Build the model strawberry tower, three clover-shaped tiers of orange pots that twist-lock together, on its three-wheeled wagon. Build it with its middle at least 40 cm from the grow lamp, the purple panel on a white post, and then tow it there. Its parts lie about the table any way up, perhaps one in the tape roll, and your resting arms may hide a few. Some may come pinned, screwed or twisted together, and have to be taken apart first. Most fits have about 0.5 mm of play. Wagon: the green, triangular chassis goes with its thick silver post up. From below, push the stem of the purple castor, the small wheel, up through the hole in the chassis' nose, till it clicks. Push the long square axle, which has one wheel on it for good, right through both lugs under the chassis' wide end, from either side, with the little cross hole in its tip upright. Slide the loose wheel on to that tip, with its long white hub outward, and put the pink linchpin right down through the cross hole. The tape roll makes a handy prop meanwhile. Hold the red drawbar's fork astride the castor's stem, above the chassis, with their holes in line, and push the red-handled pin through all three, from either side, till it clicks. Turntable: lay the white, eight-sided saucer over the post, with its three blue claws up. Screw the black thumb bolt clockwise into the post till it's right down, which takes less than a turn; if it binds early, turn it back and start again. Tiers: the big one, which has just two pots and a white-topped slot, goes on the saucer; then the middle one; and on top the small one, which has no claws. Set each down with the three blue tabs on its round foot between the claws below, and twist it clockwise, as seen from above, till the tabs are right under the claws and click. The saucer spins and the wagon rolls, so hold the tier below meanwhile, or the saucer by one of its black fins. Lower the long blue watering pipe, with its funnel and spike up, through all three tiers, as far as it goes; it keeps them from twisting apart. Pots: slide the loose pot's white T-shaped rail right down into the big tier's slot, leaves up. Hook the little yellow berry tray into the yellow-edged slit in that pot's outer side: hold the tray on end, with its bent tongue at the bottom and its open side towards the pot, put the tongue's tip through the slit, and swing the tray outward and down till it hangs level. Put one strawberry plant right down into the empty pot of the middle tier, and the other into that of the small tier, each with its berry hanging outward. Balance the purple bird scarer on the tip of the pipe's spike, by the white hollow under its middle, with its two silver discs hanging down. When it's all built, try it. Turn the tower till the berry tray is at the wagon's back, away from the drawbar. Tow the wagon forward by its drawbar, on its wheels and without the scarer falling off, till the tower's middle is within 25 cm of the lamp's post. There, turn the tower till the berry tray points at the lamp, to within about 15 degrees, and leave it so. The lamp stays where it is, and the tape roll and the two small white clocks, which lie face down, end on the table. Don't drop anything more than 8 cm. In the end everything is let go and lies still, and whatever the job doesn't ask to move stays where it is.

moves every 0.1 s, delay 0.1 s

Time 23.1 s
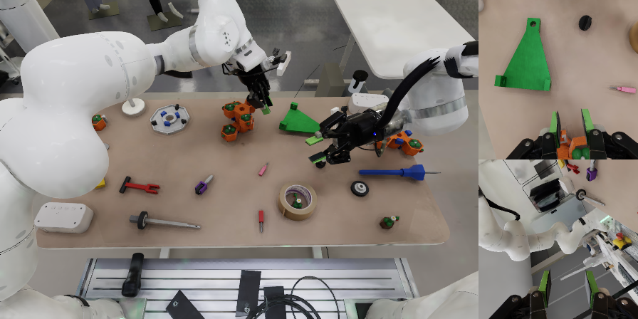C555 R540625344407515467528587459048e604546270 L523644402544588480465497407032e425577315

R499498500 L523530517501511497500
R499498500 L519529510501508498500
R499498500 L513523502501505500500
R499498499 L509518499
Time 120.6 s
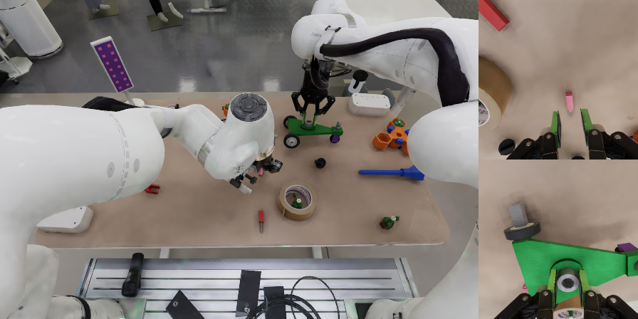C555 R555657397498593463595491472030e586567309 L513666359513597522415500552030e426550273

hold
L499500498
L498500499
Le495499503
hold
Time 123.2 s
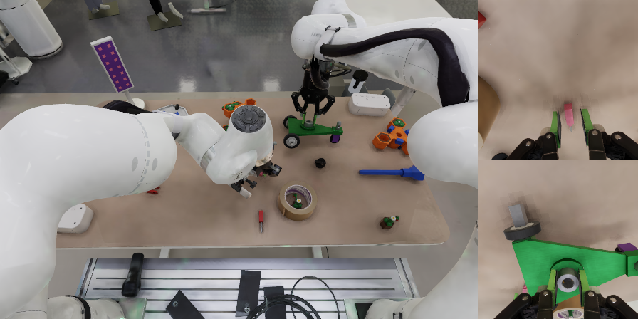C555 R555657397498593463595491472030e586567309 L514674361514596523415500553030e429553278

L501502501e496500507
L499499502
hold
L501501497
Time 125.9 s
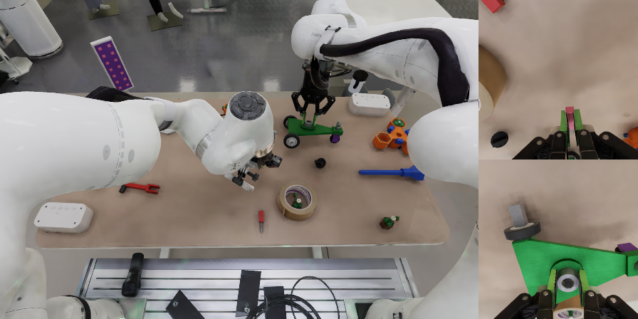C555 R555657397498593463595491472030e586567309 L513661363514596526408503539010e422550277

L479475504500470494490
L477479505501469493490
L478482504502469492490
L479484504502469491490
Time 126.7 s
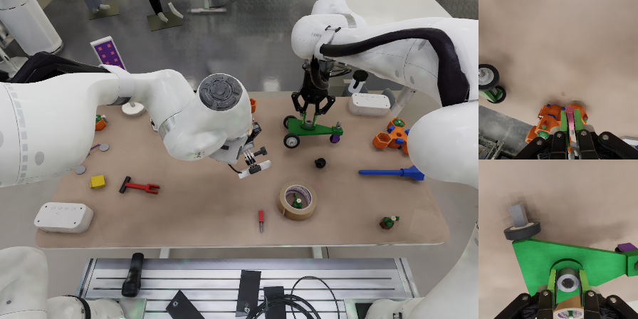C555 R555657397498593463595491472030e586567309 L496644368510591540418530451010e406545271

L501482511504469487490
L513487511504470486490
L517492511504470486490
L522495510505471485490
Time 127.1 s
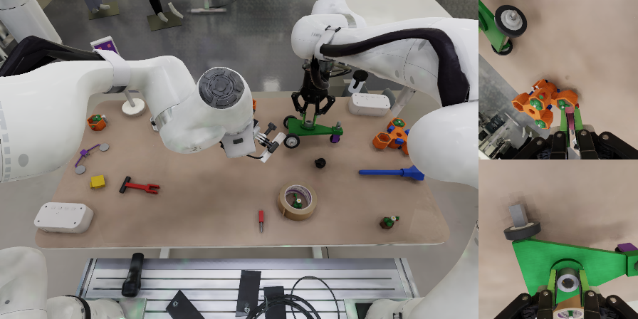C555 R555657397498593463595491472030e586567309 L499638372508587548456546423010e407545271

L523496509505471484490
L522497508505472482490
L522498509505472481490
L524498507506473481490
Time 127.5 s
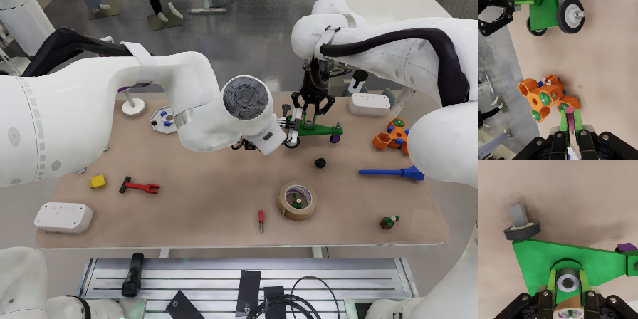C555 R555657397498593463595491472030e586567309 L508637375508582557505557418010e413546273

L524497507505474480490
L524497508505474479490
L523497509505475478490
L525497509506476478490
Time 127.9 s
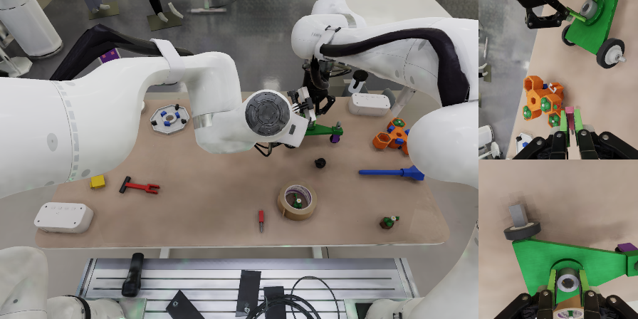C555 R555657397498593463595491472030e586567309 L518635378509575565552552432010e420548275

L526497508506477477490
L527498509505478477490e517509509
L528499509505479476490e518510509
L528501510505480477490
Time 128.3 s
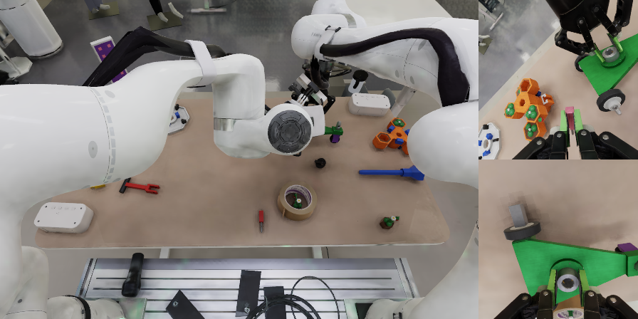C555 R555657397498593463595491472030e586567309 L528634381511568573586531459010e427552276

L530503507504482478490
L525509502503486481490
L518513502503489485490
L508516498502494490490
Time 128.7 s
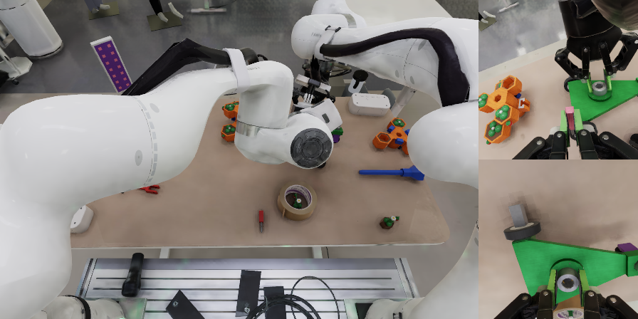C555 R555657397498593463595491472030e586567309 L538637382512561578598506480010e434556278

L504515495502497495490
L500508496
L500503499
hold
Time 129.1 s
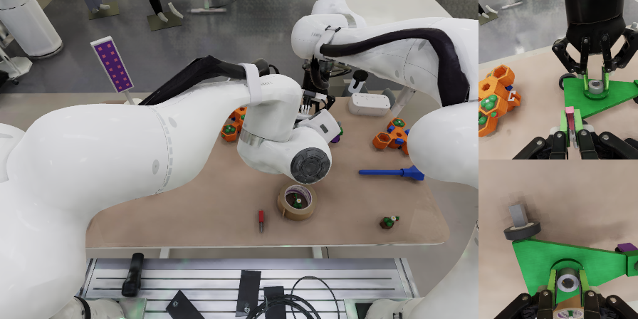C555 R555657397498593463595491472030e586567309 L539641381513559579598502483010e436557278

hold
L501502499
L501502499
hold
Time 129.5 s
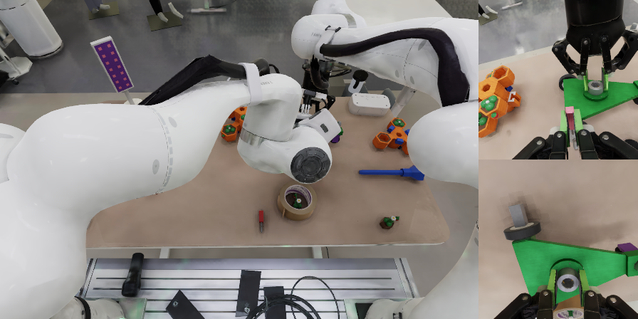C555 R555657397498593463595491472030e586567309 L539641381513559579598502483010e436557278

hold
hold
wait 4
L500501498500498499490
L500503496501496499490
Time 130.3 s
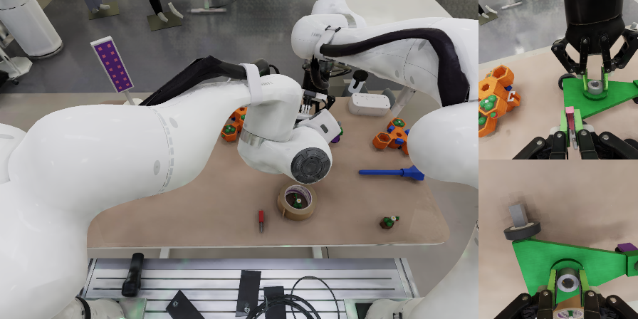C555 R555657397498593463595491472030e586567309 L539641381513560579599501483010e437557278

L500505496501497499490
L500506496501498500490
L499503500
hold
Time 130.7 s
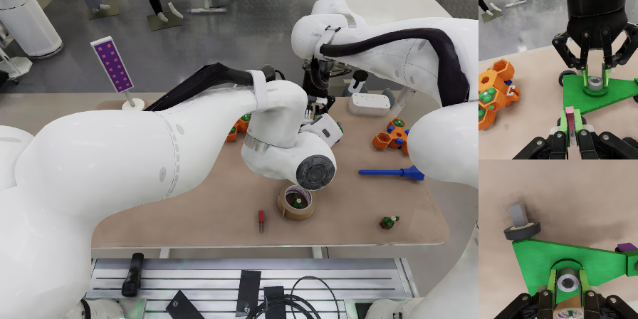C555 R555657397498593463595491472030e586567309 L539644380510559580599501487010e438558277

hold
hold
hold
L500501500500501501490
L501504500
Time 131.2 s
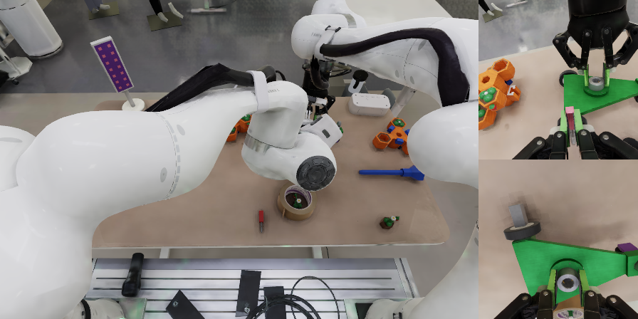C555 R555657397498593463595491472030e586567309 L539643380510559580599501487010e438558277

L500506499
L500508498
L500504499
hold
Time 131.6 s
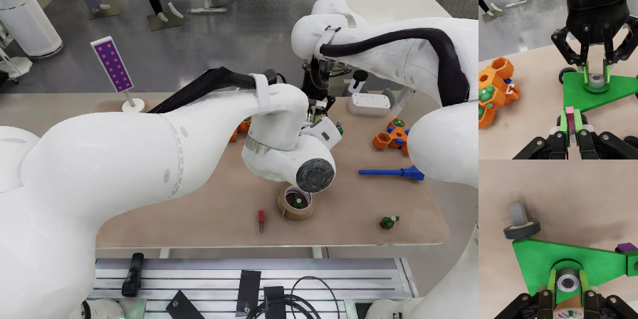C555 R555657397498593463595491472030e586567309 L539646379510559580599502486010e439558277

hold
hold
L500503499500501501490
L500506498
L500506498500501502490
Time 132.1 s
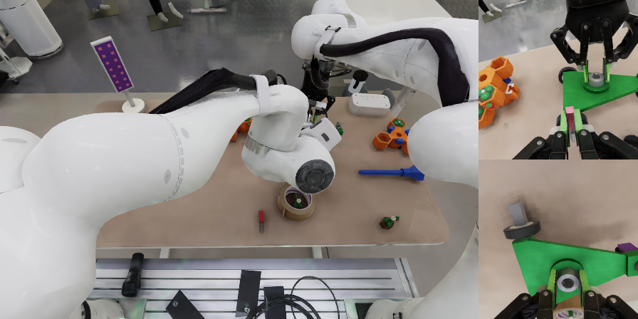C555 R555657397498593463595491472030e586567309 L539647379510559580599503485010e439558277

L500506499
L500507499500500502490
L500507499
L499504499
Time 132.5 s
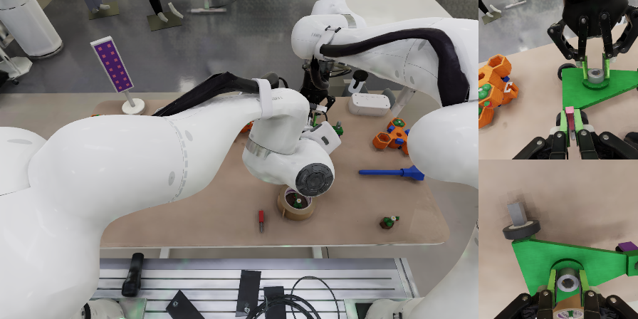C555 R555657397498593463595491472030e586567309 L539649378509559580599505485010e440559277

L499502499
hold
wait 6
L499497500502499499490
L499493501505499497490
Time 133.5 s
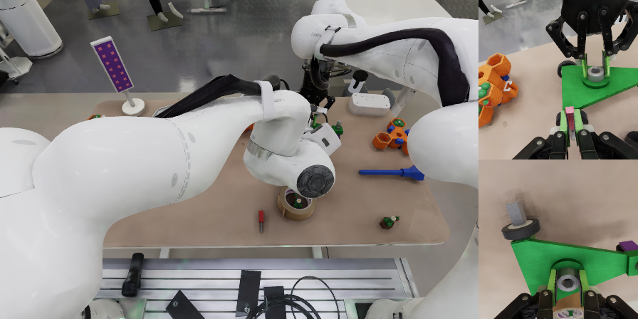C555 R555657397498593463595491472030e586567309 L539649378509559580599504486010e440559277

L499489502506499497490
L500488503505499497490
L500487504503499498490
L501488505
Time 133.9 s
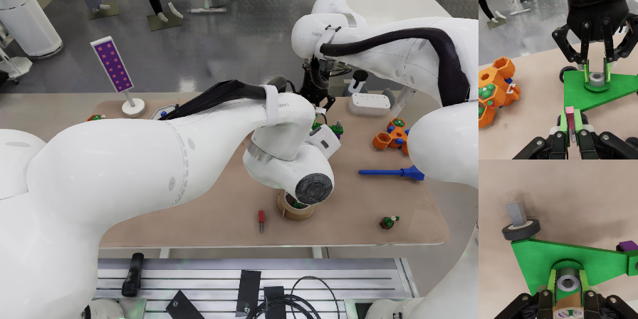C555 R556656397498593463595491472030e586567309 L539646379510554584599501488010e439558276

L502491503
L502495502
L502498501
L502498501
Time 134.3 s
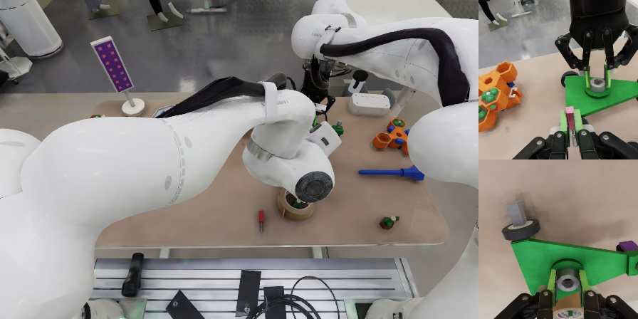C555 R555657397498593463595491472030e586567309 L539644379510553584599501488010e439558276

L502498501
L502498501
L501498501
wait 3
L501501499501501501490
L501502497503503501490
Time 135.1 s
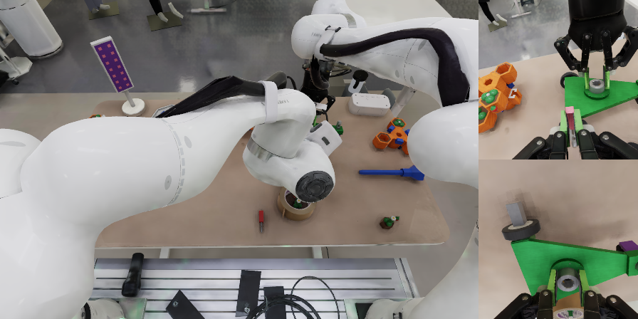C555 R555657397498593463595491472030e586567309 L539644379510553584599502487010e439558276

L501504497503503501490
L499505497
L499503499
hold
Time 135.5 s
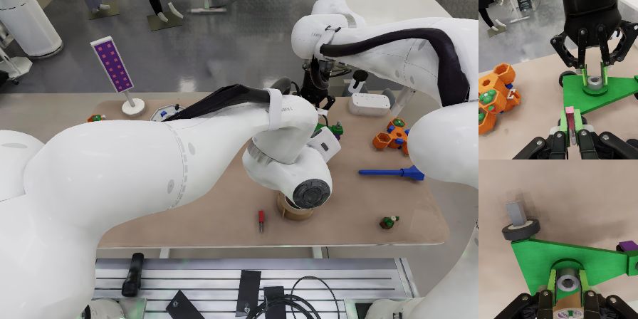C555 R555657397498593463595491472030e586567309 L539645378511551585599503485010e439558275

hold
hold
hold
L499501500500499499490
L499502500500498499490
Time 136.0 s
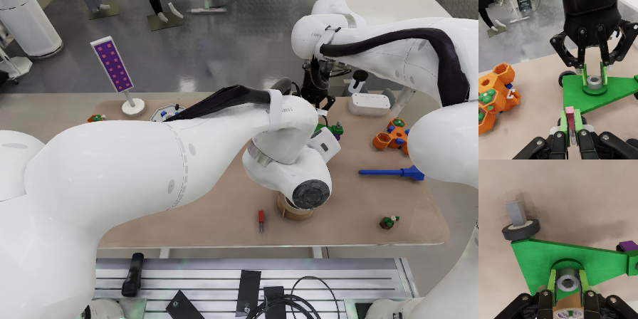C555 R555657397498593463595491472030e586567309 L539645378512551585599502485010e440558275

L499504499
L500506498
L500504499
hold
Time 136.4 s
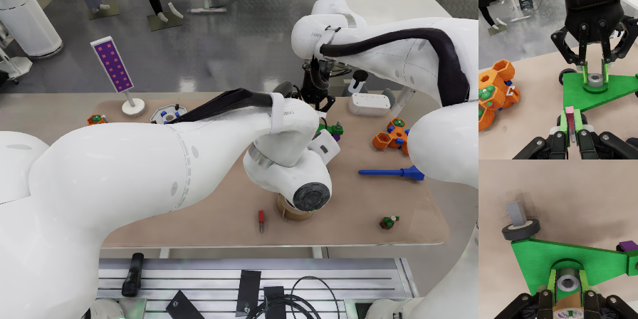C555 R555657397498593463595491472030e586567309 L539647378511551585599502486010e440559275

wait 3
L500502500
L500506499499500500490
L500509498
L500509498498500501490
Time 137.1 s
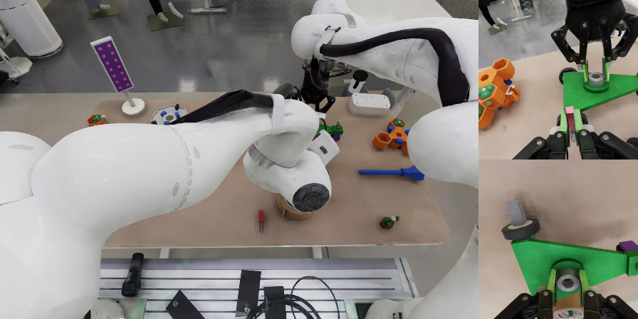C555 R555657397498593463595491472030e586567309 L539649378511551585599502486010e441559275

L500505499
L500502500
hold
hold
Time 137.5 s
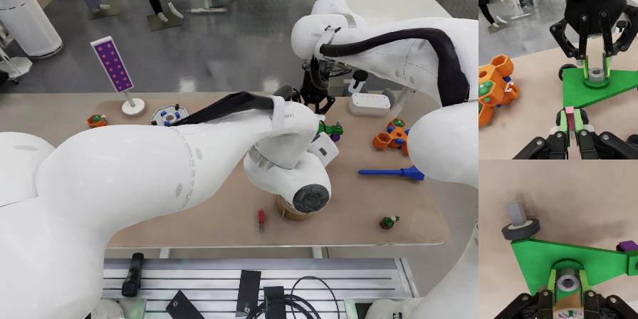C555 R555657397498593463595491472030e586567309 L539650377510552585599503486010e441559276

hold
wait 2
L501501499
L501502499501501500490
L500502499
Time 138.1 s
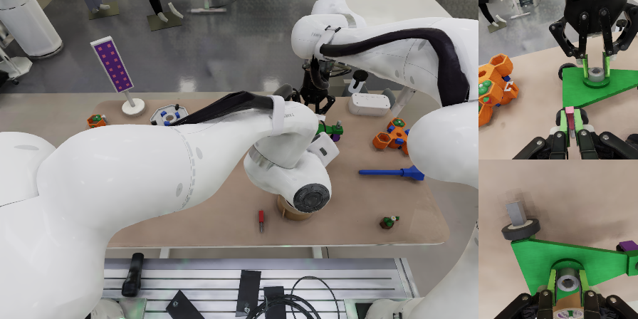C555 R555657397498593463595491472030e586567309 L539650377510552585599503486010e441560276

L500502499
hold
hold
hold
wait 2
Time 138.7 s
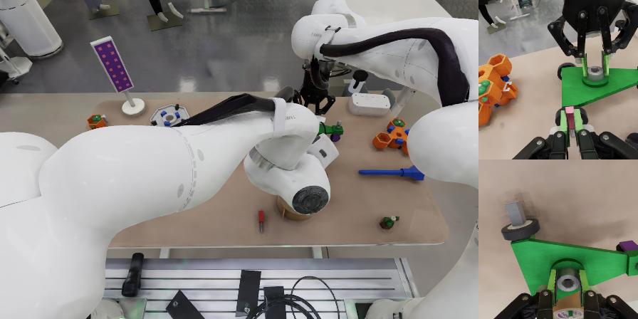C555 R555657397498593463595491472030e586567309 L539650377511552585599503486010e441560276

hold
hold
L499501500500500500516
L499501500500500500516
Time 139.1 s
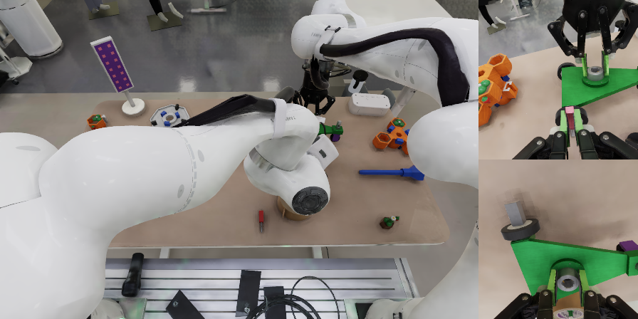C555 R555657397498593463595491472030e586567309 L539651377511551585599503486010e441560276

L500500500499500500516
L501498501500500500508
L500498501
hold
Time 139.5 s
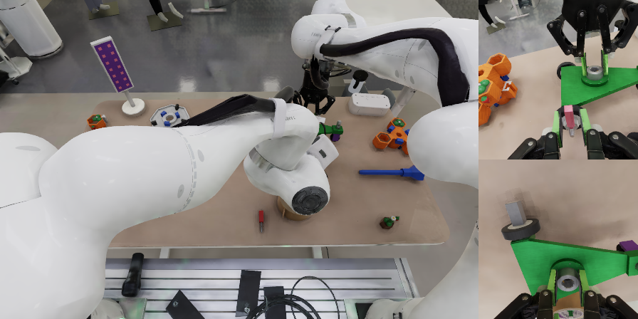C555 R555657397498593463595491472030e586567309 L539651377511552585599503486026e441560275

hold
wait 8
L499492487
L497484473
L481475465499497500500
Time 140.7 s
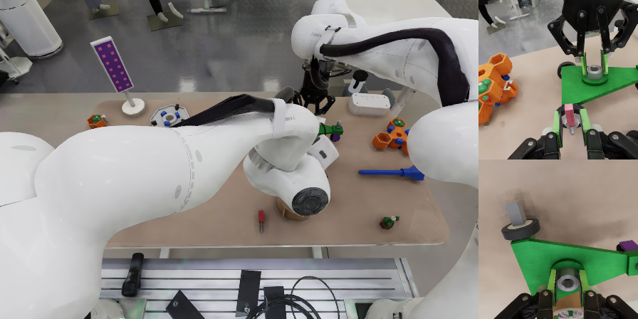C555 R555657397498593463595491472030e586567309 L539648372511552585599503485026e437557274

L466474467499495500500
L450479481498493499500
L443483491498491499500
L438487499498490499500
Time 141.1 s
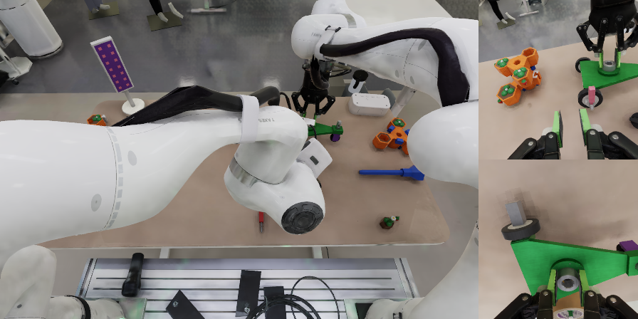C555 R555657397498593463595491472030e586567309 L520638364503553585600502495026e421548269

L440487499498490499500
L441486498499489498500
L441487499499489498500
L441487499499489499500
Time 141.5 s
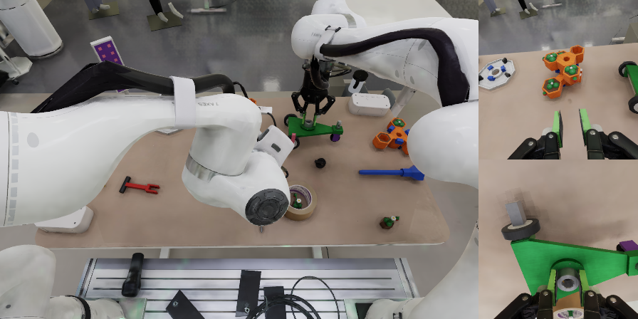C555 R555657397498593463595491472030e586567309 L496632365491554584599500511026e403544267

L440488499498488499500
L441487499499488499500
L443487499499489500500
L442487499499489500500
